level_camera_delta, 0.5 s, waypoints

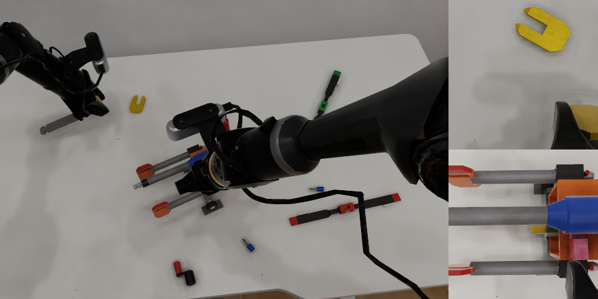R -18 595 308, -19 91 37, 90 1 43, 20. L -256 654 501, 39 91 15, 37 0 -93, 30. Camera 718, 0 86 51, 100 0 0

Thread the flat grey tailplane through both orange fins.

R496504494497502503499 L501498501498495502489
